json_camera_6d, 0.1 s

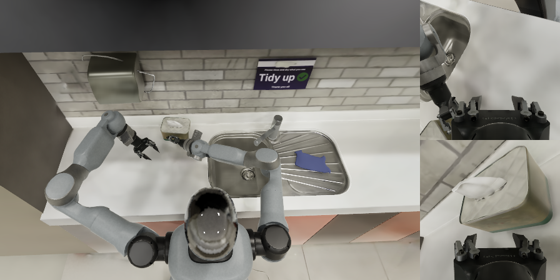R -227 -2 1501, -60 -16 78, 69 38 61, 70. L -289 81 1309, 48 53 70, -75 66 1, 57. Camera 1281, 1 -57 -82
{"right": {"position": [-0.227, -0.002, 1.501], "rotation": [0.393, -0.911, 0.121, 0.694, 0.381, 0.611], "gripper": 0.070}, "left": {"position": [-0.289, 0.081, 1.309], "rotation": [0.458, 0.532, -0.712, -0.750, 0.662, 0.012], "gripper": 0.057}}

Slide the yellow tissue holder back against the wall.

{"right": {"position": [-0.197, 0.014, 1.490], "rotation": [0.387, -0.914, 0.122, 0.696, 0.376, 0.611], "gripper": 0.070}, "left": {"position": [-0.289, 0.081, 1.309], "rotation": [0.459, 0.532, -0.712, -0.750, 0.662, 0.012], "gripper": 0.057}}
